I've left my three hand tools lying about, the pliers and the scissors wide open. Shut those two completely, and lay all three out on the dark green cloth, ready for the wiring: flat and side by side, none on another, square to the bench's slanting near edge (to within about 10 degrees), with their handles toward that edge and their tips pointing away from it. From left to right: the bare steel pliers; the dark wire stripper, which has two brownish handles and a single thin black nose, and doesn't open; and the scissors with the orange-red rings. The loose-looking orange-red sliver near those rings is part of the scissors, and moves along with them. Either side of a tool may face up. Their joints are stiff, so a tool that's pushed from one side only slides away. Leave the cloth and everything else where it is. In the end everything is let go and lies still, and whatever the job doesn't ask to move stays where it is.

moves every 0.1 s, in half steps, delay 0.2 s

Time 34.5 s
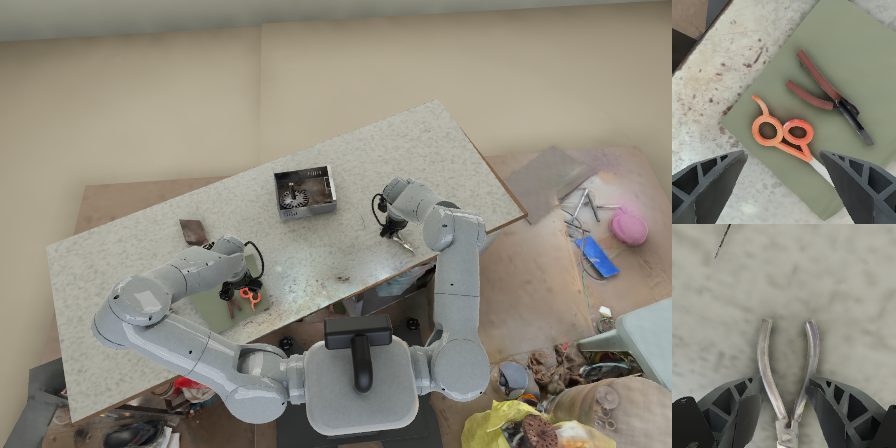C563 R551818399500600500573500569036e566699344 L428804345500600500407500536060e405682295

R501446506e490460486
R501480506e489484496
hold
hold
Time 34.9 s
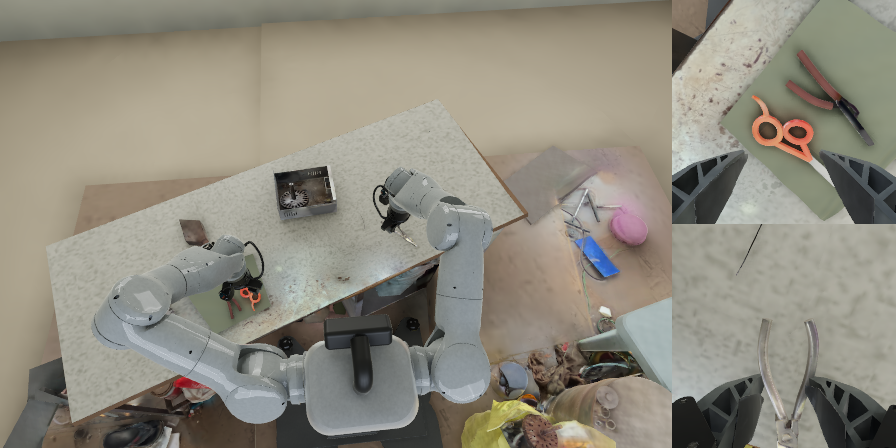C563 R551808399500600500573500568036e566693342 L428804345500600500407500536060e405682295

hold
R482500497500492500490e492498501
R433502490502470498490e469498501
R365506473502444498490e439500501
R310512447500424500490e415504499
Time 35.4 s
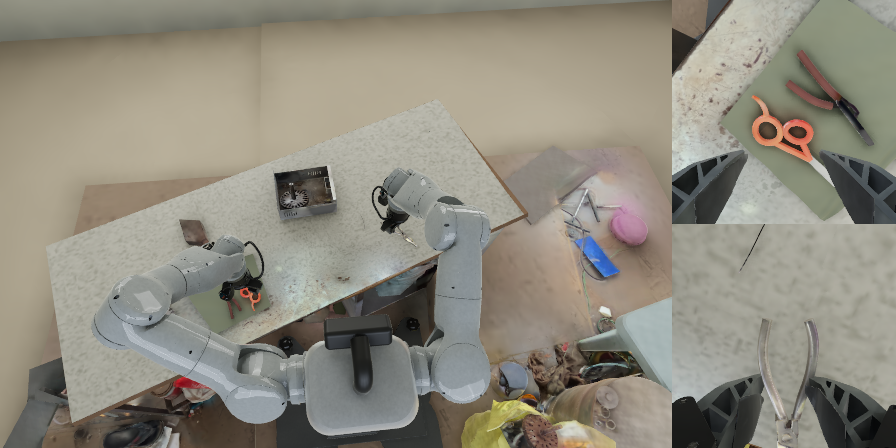C563 R547808399501600501566499575036e561693342 L428804345500600500407500536060e405682295

R290518417498412502490e406508493
R294522391496410501490e405510487
R318520381496416501490e412510482
R359518391495432503490e430510481
